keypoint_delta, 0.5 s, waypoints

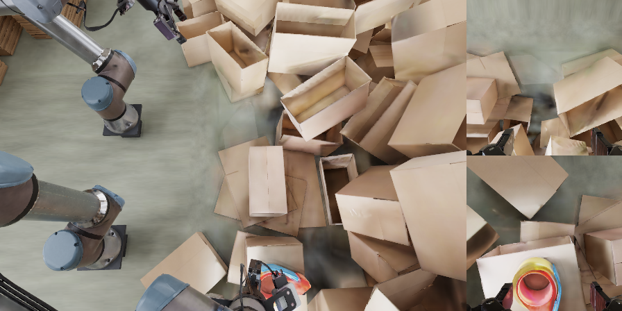R 51 635 -127, 15 98 10, 16 -12 98, 88. L -148 513 587, 49 87 2, -4 0 100, 87. Camera 1047, 0 94 33, 100 0 0

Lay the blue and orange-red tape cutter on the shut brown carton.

R583585524463498497478507495
